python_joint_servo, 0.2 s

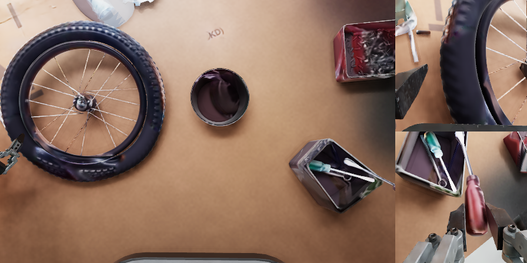R joints -133 53 69 123 -16 -10 -40, 202 -444 248, 46 3 -89, 80 -46 40, 23. L joints 92 -70 -58 -84 -39 25 24, 341 478 112, 76 -6 -64, 27 -88 39, 96. Camera 294 3 847, 9 0 -100, 0 -100 0
right.servo_j([-2.325, 0.925, 1.206, 2.145, -0.277, -0.178, -0.703])
right.gripper.move(0.023)
left.servo_j([1.607, -1.228, -1.020, -1.464, -0.675, 0.442, 0.417])
left.gripper.move(0.096)

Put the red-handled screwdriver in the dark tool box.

right.gripper.move(0.000)
left.servo_j([1.606, -1.215, -1.008, -1.452, -0.692, 0.438, 0.401])
